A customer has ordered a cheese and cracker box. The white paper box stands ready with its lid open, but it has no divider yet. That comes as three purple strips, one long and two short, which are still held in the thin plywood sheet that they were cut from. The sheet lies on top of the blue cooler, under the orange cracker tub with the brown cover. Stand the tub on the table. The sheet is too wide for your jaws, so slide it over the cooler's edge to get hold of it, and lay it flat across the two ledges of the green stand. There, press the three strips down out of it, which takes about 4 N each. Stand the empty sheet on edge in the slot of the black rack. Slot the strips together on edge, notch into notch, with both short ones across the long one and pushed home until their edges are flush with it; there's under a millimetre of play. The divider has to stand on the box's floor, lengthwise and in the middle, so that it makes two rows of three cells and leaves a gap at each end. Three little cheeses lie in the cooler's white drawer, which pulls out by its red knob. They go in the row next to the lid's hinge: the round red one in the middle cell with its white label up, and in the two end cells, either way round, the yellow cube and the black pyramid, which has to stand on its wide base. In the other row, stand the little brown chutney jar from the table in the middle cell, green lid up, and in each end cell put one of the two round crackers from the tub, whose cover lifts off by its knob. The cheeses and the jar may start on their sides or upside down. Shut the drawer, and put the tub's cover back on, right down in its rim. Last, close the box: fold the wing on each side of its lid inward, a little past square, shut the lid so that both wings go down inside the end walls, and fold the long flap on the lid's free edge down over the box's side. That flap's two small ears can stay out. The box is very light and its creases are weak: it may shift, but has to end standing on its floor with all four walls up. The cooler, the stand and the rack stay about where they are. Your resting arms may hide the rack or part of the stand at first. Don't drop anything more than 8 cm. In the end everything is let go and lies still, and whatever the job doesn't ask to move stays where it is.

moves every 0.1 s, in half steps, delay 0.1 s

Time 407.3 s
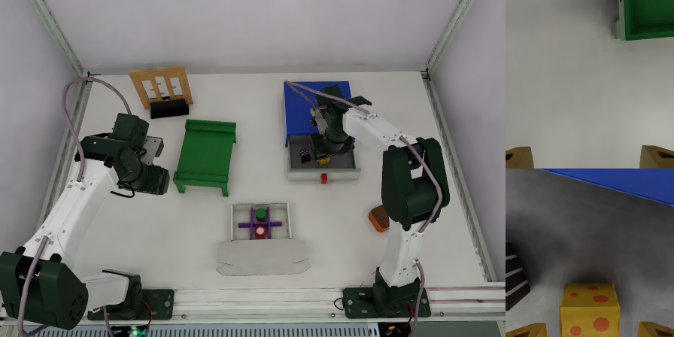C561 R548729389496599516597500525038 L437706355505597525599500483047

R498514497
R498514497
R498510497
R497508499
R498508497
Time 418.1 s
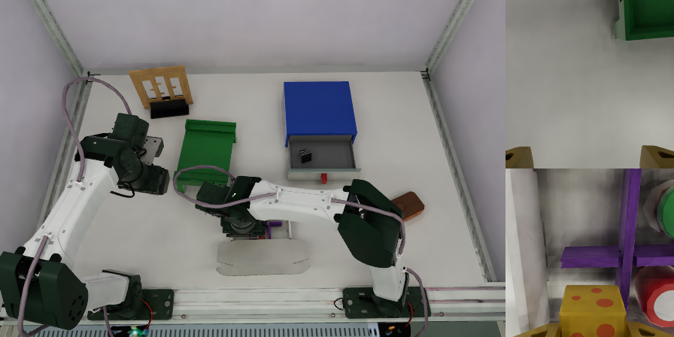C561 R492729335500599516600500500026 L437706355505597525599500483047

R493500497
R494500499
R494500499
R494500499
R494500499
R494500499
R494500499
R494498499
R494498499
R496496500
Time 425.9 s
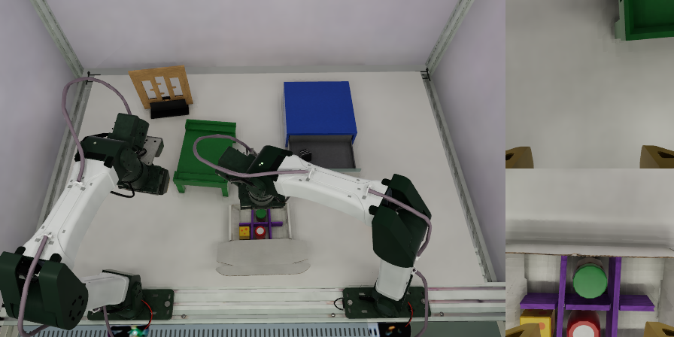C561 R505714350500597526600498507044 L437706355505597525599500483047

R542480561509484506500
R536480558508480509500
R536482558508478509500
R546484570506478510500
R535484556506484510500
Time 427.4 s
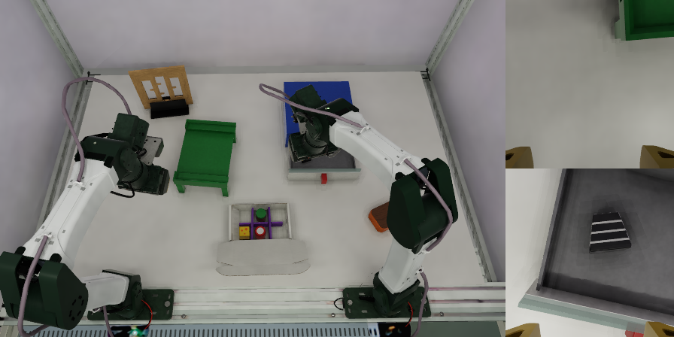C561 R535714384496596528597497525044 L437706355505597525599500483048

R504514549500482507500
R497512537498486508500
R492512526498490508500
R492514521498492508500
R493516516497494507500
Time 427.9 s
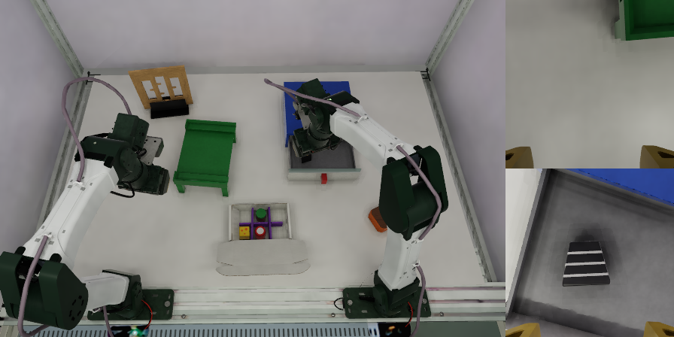C561 R537719388496597523595497531044 L437706355505597525599500483048

R494514518497494507500
R494514518495496508500
R494512518495496508500
R498510515495496508500
R498504513498496508500
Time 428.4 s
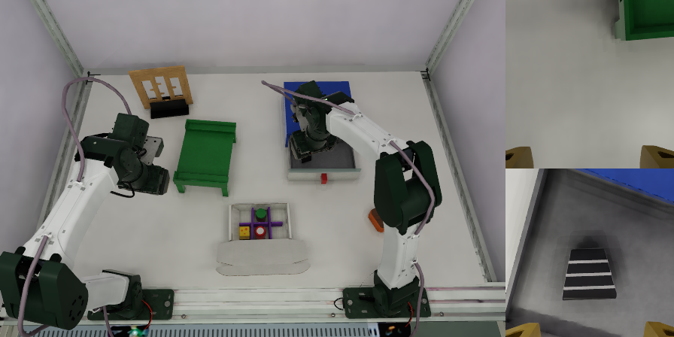C561 R536722389496598520595497532044 L437706355505597525599500483048

R498500513500496507500
R497498511500498507500
R497498511500498507500
R497498511500498507500
R497498511500498507500
R497498511500498507500
R497498511500498507500
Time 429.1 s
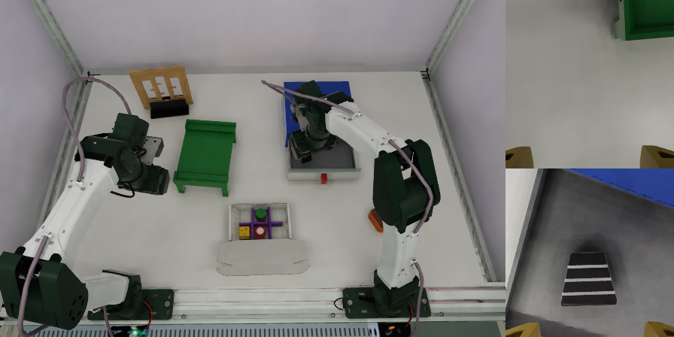C561 R536723389495598520595498532044 L437706355505597525599500483048

R497498507501498506500
R498498504
hold
hold
hold
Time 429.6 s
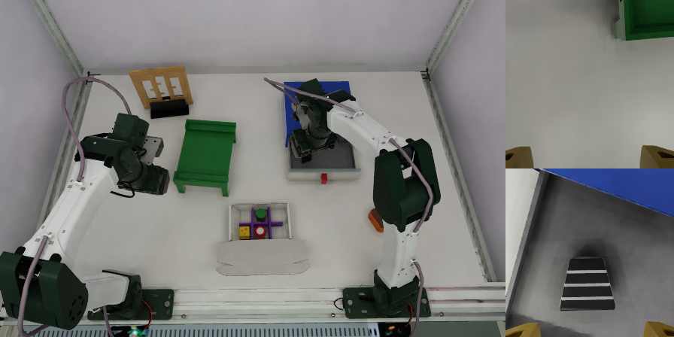C561 R536723390494598519595500532044 L437706355505597525599500483048

R498508501
R497518499501498502500
R497526499
R500536496500496500500
R500538496
R498538497
R497536499
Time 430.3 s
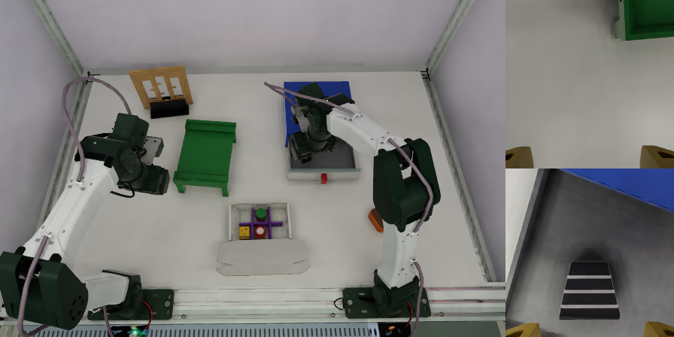C561 R536726390493598519594500534044 L437706355505597525599500483048

R497536499
R499534498
R499532498
R498532497
R498532497
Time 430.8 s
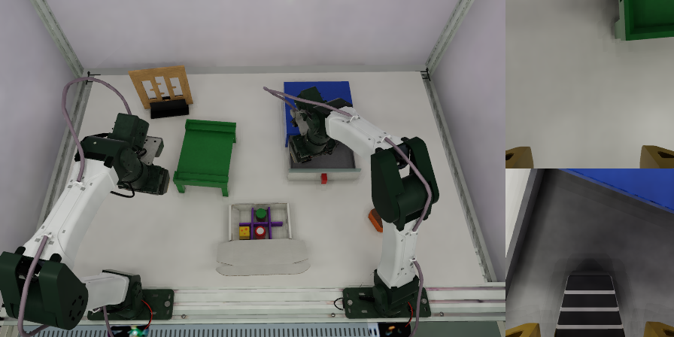C561 R536730390493598520594500534044 L437706355505597525599500483048

R500528496
R500522496
R500518496
R500516496
R499516494
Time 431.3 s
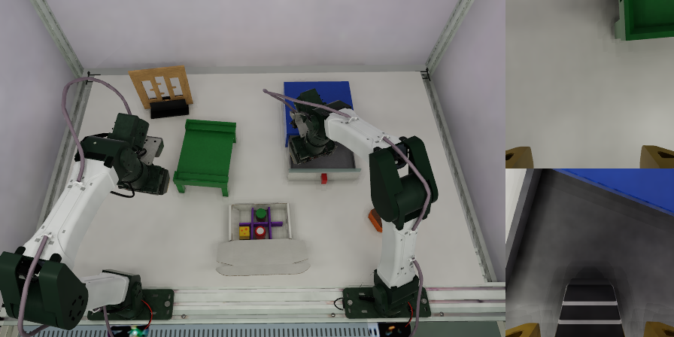C561 R536731390493598520594500534044 L437706355505597525599500483048

R499514494
R500512496
R500512496
R500512496
R499512494
R500512493
R501512494
R501512494
R500510496
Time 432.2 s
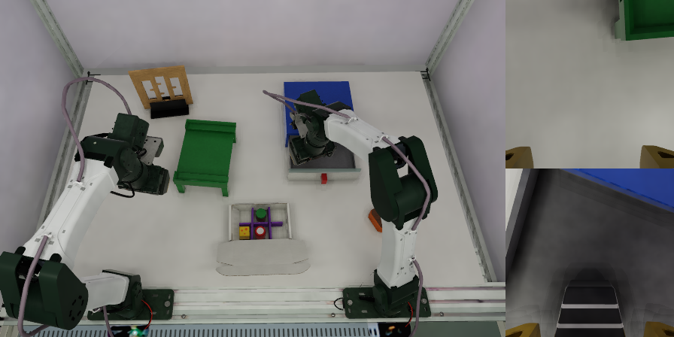C561 R536732390493598520594500534044 L437706355505597525599500483048

R500510496
R500510496
R500510496
R500510496
R500508496
R500506496
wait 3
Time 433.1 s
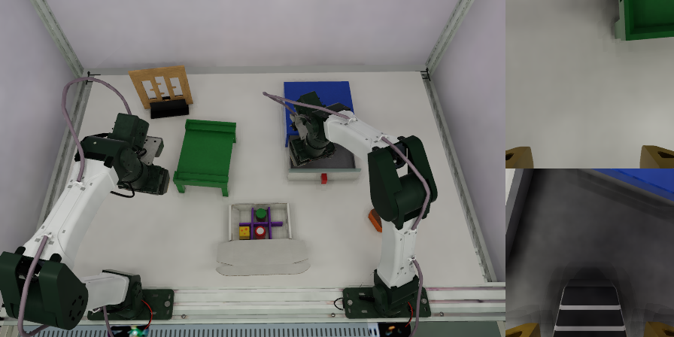C561 R536733389493598519594500534044 L437706355505597525599500483048

hold
R497500499500500500495
R497500499500500500495
R498498501500500500492
R498500501500500500492
R498498501500500500492
R498500501500500500492
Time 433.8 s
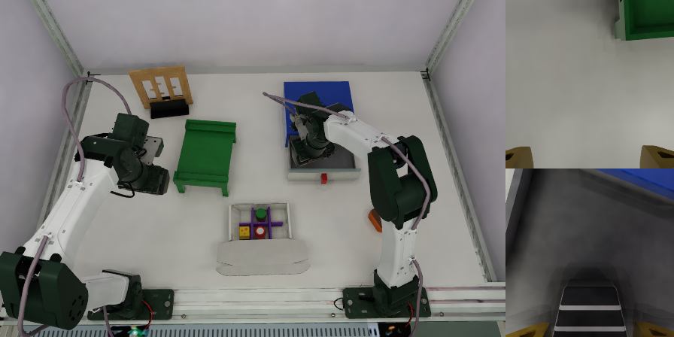C561 R536733389493598519594500534032 L437706355505597525599500483048

R497500499500500500492
R498500501500500500492
R498500501500500500495
R498500501500500500495
R498498501500500500506
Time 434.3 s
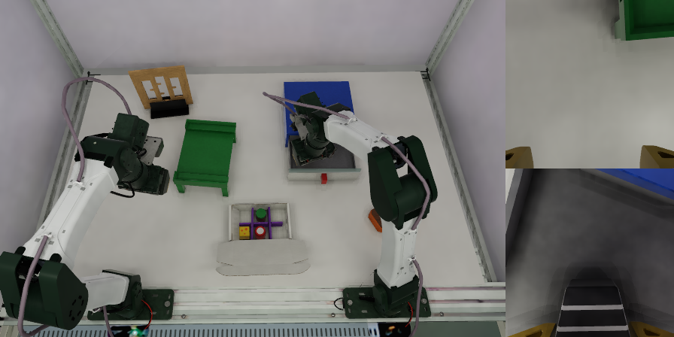C561 R536733389493598519594500534029 L437706355505597525599500483048

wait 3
R498478501
R498458501
R497428499507500503500
R497402502513500506500
R496388498517498508500
R486376492527490516500
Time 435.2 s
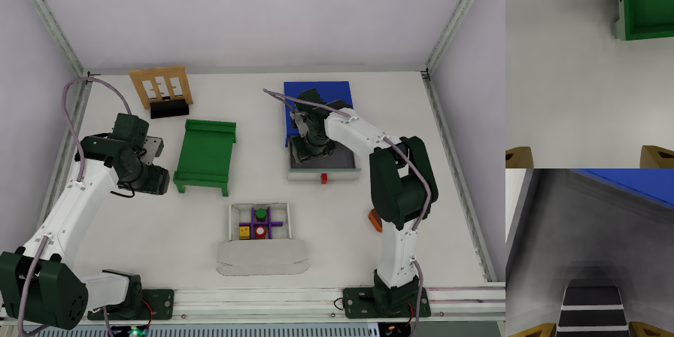C561 R536728389492598520594500534030 L437706355505597525599500483048

R476372491535480526500
R468394482537472529500
R465422477536466532500
R458444481535464534500
R452448487537462536500
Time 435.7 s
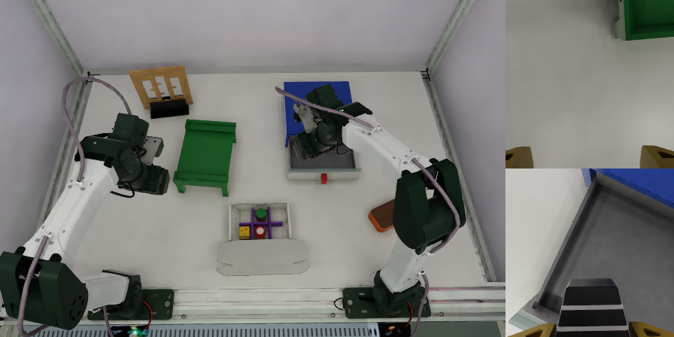C561 R533715384475591532588508547030 L437706355505597525599500483048

R446442493540460539500
R447436498544460541500
R447432498547460542500
R448430497547462542500
R450428498548462543500
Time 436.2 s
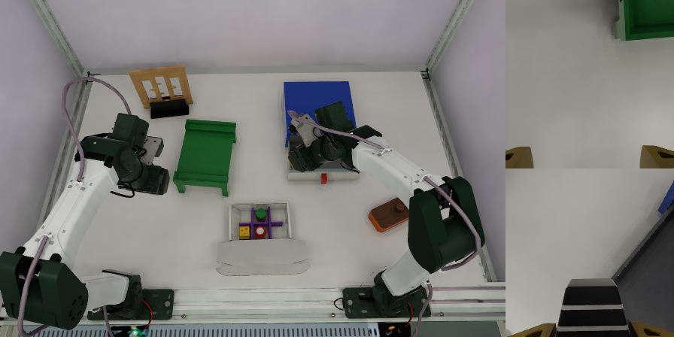C561 R526714379450579535573516567030 L437706355505597525599500483048

R448426497548460543500
R454426498547464542500 L525484503499500494500
R457426499545466538500 L552468508494500487500
R461426498543470535500 L568454512494500483500
R463426497540470534500 L582448510491498477500
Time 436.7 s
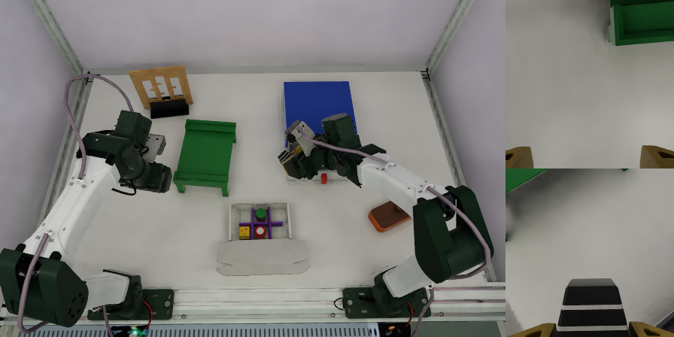C561 R519712376430563534555517582030 L441702357507596525598497482048

R466426495540472534500 L583452501487496475500
R470428493540472534500 L581454497484494475500
R470430490539472532500 L582454496484494475500
R469430488539472532500 L584454495483496473500
R470432490539472532500 L584454495483496473500
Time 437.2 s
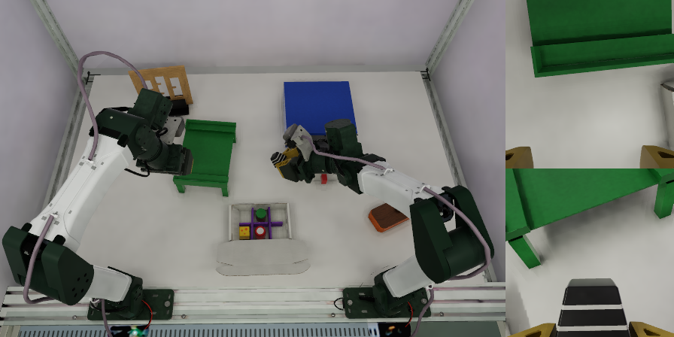C561 R514709373417547529540514591030 L456692360520595523597484483048

R471438487539472532500 L584454495481496474500
R470442486536470532500 L584452495481496474500
R471450487535472530500 L582454496482496476500
R472454485532470529500 L584454495482498476500
R472454482532470529500 L584454495480498475500
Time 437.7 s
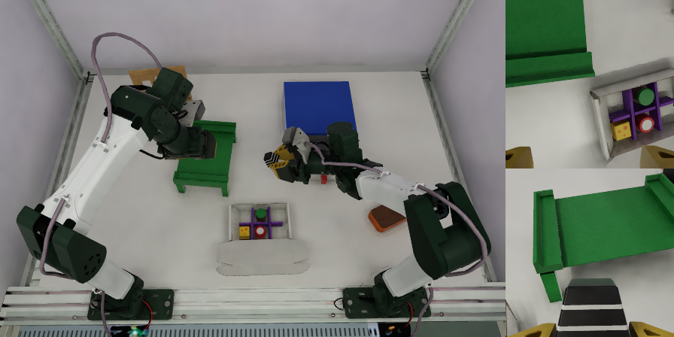C561 R509705371407530522524506597030 L471682363533593518594469485048

R473454479532470529500 L583456493480498475500
R471454476533470531500 L588466495481498477500
R470454471533468531500 L589478492481498477500
R474456474530472529500 L576488493483498480500
R482458478523478521500 L561508495486498485500
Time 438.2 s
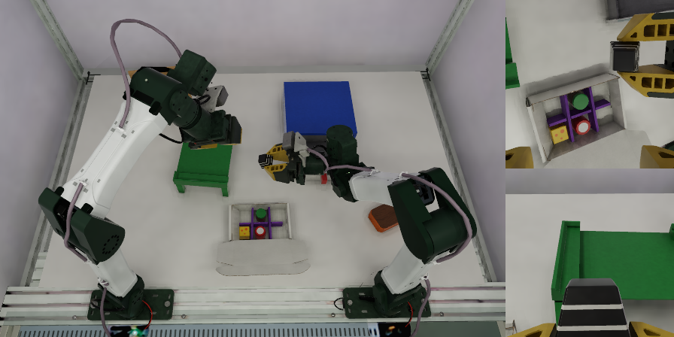C561 R505703369402514510510494599030 L487676364544589513589457488048

R486460481517486516500 L549520500491498489500
R491466485512490511500 L549524503494500490500
R492474486507494507500 L541526505495500492500
R493482488506494506500 L536528506496500493500
R493486488503496505500 L533528508496502493500
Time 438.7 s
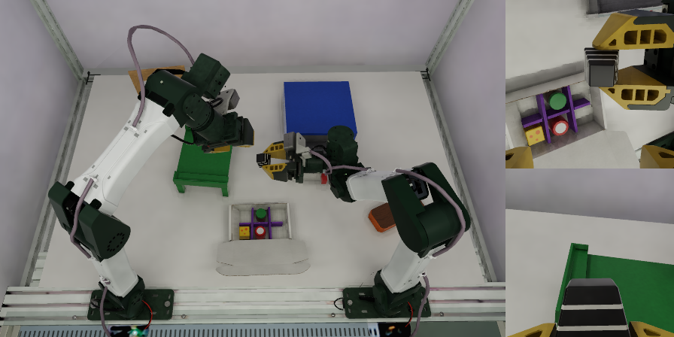C561 R504699368401508507506489599030 L491679364546588511589454491048

R494486487502496503500 L532528506497502495500
R494488487 L531526504497502495500
R494488490 L531528504497502495500
R494488490 L528528504497502495500
R494488490 L526528505
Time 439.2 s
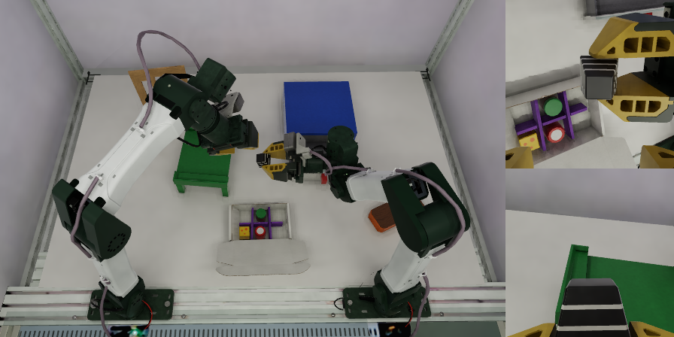C561 R504699368401508507506488599030 L494682365547588510588454491048

R494488490 L524522504
R494488490 L523514502
R496488490 L520512502
R499488494 L520512502
R500488496 L519512500
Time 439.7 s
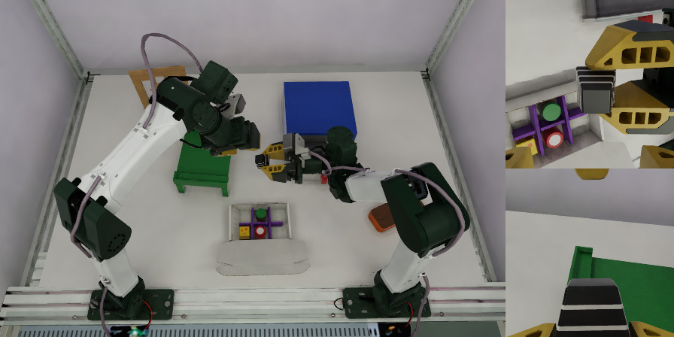C561 R503699367400508505504489599030 L495683365547587511588454491048

R500488496 L519512500
R501490497 L519512500
R501488497 L517512501
R501490497 L517512501
R501488497 L517512501
R501490497 L517512501
R501490497 L517512501
R501490497 L516512499
R501490497 L512508497
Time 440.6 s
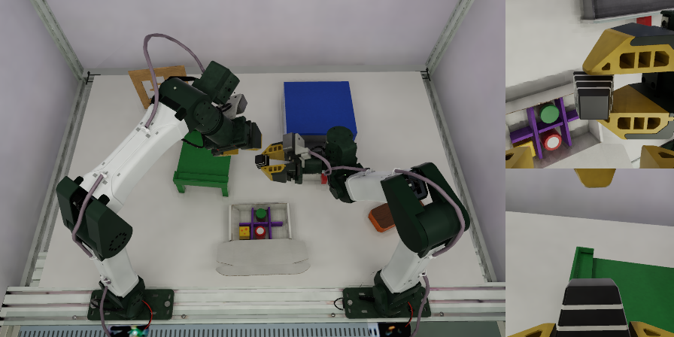C561 R503699367400508505504489599030 L496685366548587510588453491048

R501490497 L505502497
R501490497 L503500498
R501490497
R499490498
R499490498
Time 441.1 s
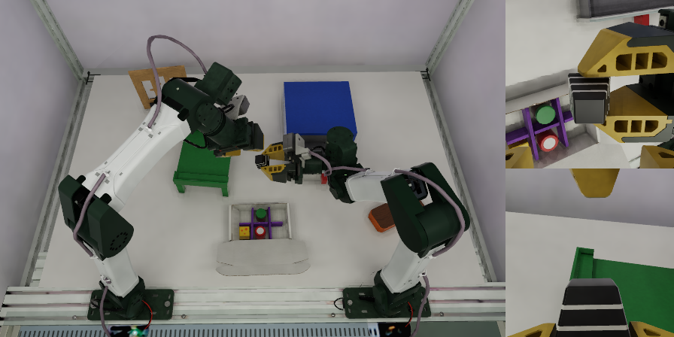C561 R503699367400507505504489599030 L497685365549587509587452491048

R499490498
R502490499
R502492499
R502490499
R500490500
R500490500
R500492500
R500490500
R502492499
R500492500
R500490500
R500490500
R500492500
R500492500
R500492500
R500492500
R500492500
R500492500
R500492500
R500492500
R500494500
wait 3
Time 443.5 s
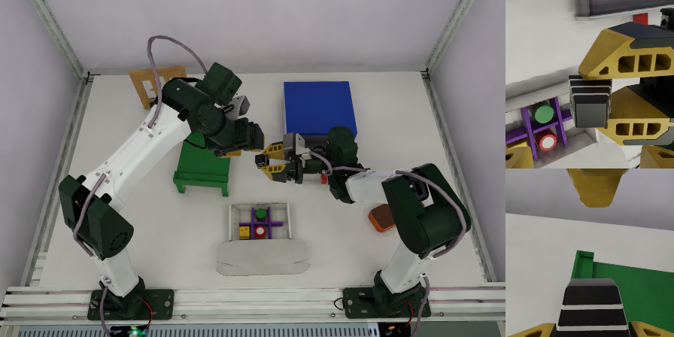C561 R503698366400507505504488599030 L497685365549587509587452491048

L507510500
L514520500
L519528500
L521528503
L516518507
L514516510
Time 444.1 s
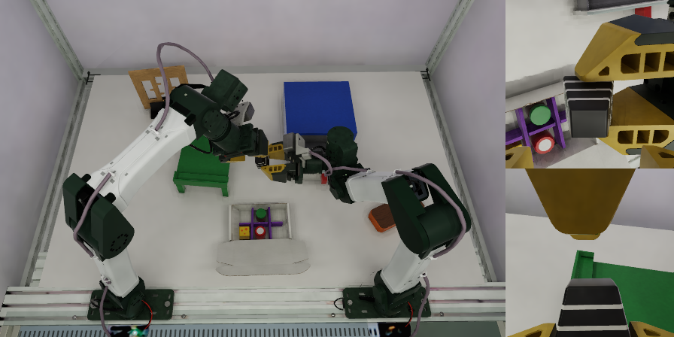C561 R503698366400507505504488599030 L500690364549587507587452490048

L512516511
L509520511
L509522511
L509522511
L509520511
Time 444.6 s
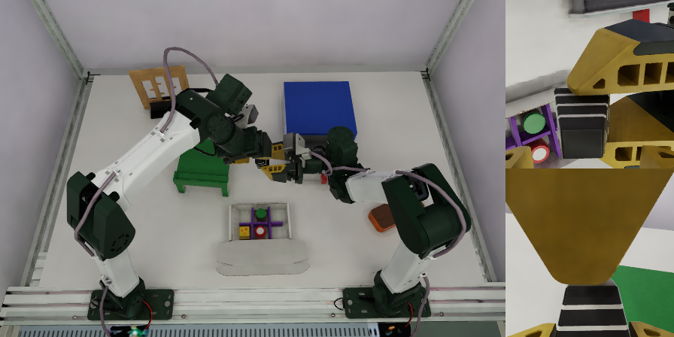C561 R503698366400507505504488599030 L502692364550586508587451490048

L506516510
L504512510
L501508509
L500506507
L498508508
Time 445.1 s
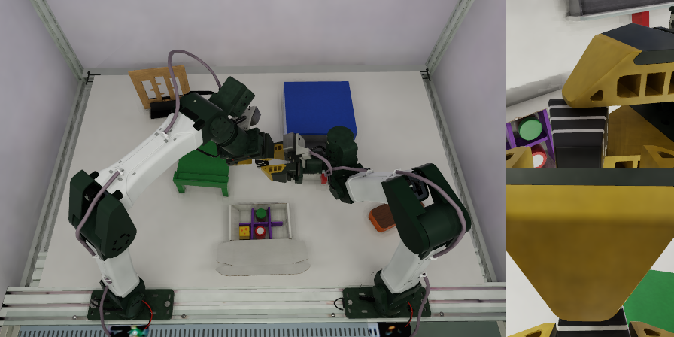C561 R503698366400507505504488599030 L503694365550586508586451490048

L497508507
L497508507
L497508507
L497506507
L497506507
L497506507
L497504507
L497502507
L498500504
hold
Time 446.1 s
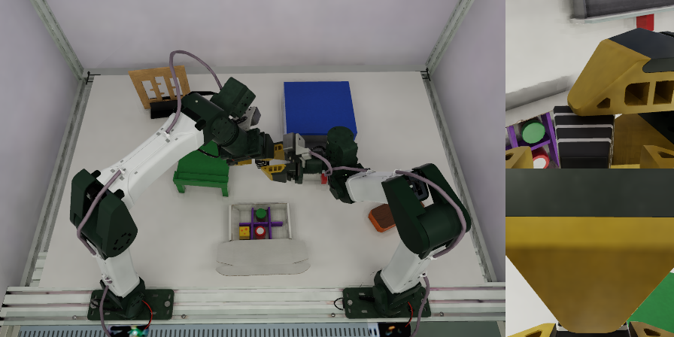C561 R503698366400507505504488599030 L503695365549587508587452491048

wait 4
L498498501500500500495
L500498500500500500495
L500498500500500500492
L500498500500500500492
L500498500500500500492
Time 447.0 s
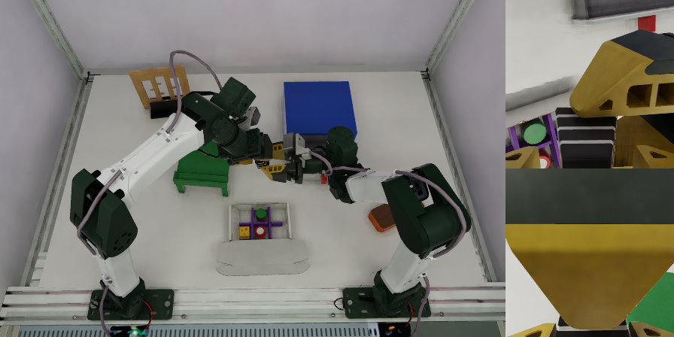C561 R503698366400507505504488599030 L503695365549587509587452491038

L500498500500500500492
L500498500500500500492
L500498500500500500492
L500498500500500500492
L500498500500500500492
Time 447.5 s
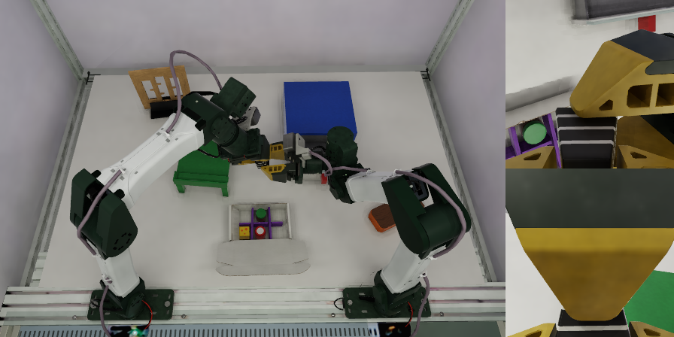C561 R503698366400507505504488599030 L503695365549587509587452491023

L500498500500500500492
L500498500500500500495
L500498500500500500495
L500498500500500500506
L501498502
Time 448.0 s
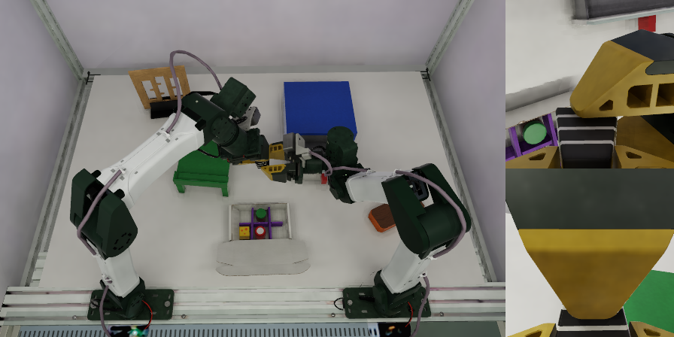C561 R503698366400507505504488599030 L503695365548587509587452491023

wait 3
R500500500500500500519
R500500500500500500519
R500500500500500500512
L499496498
L499496498
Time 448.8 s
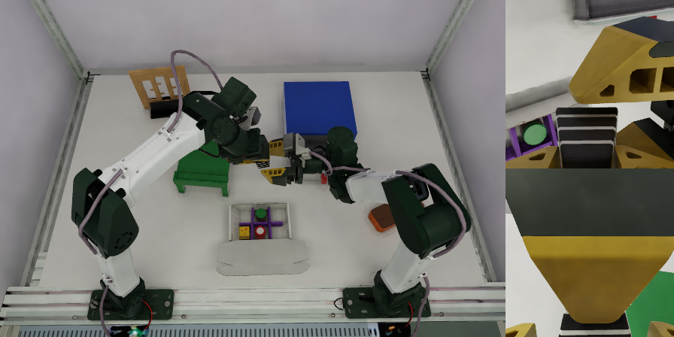C561 R503698366400507505504488599047 L503695366548587508587452491023

L499496498
L499496498
L499496498
L499496498
L499496498
L499496498
L499496498
L499496498
L499496498
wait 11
R529498498
R560496498
R583498493494506494500
R596508488487512487500
R579520479476518480500 L499498484500498507500
R561530476467522473500 L501496467500498514500
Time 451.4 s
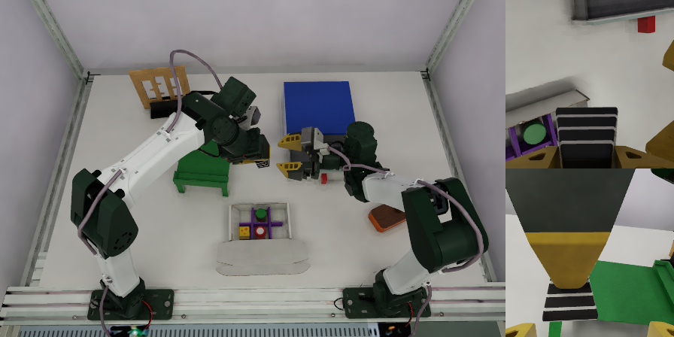C561 R516691368401508513512486598047 L503695365548587509588453491023

R547544478462524472500 L511510446499494524500
R544554487460530470500 L519526436498492532500
R541552498463530471500 L520538441501488535500
R542546502466532472500 L517548445500486538500
R543536504469532472500 L517556452499482540500
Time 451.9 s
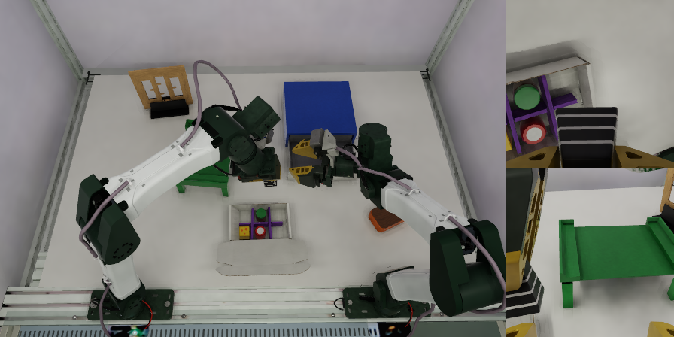C561 R522694364406525524525500597047 L508696351535593508594466490023

R542524507474530474500 L518564456499482543500
R544520506475530475500 L518580456495482545500
R544520506474532474500 L514588454495482548500
R543522504475530475500 L509582457495482545500
R546518502471534473500 L502588466493486537500
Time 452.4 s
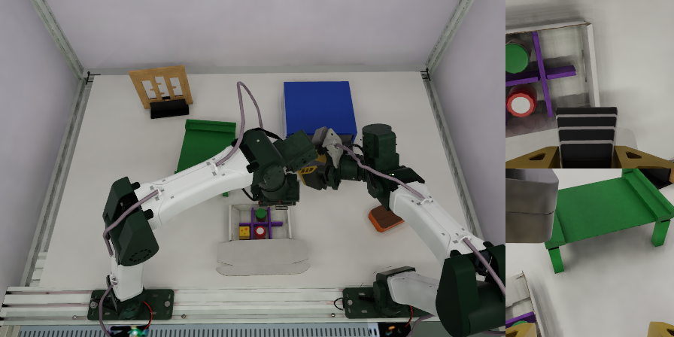C561 R527694364416541535541507591047 L516705339515598509599485495023

R549518500468538471500 L497594476488488533500
R553516498467540469500 L489598490484490527500
R555518494464542468500 L486606497481492523500
R554522492463542467500 L485586498486494518500
R552524489460542466500 L487568498487496513500
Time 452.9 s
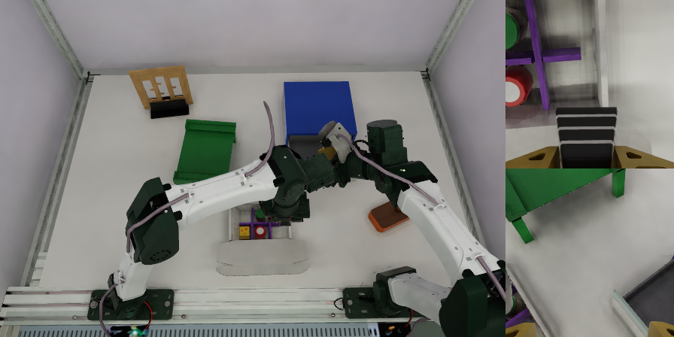C561 R535693364433560545562511578047 L517715335504600505600496498023

R554522488462544465500 L489552502490496511500
R555522487462544465500 L490548504490496511500
R558526487460544466500 L489548502490496511500
R558530487459544464500 L489548502490496511500
R556532489460542466500 L489548502490496511500
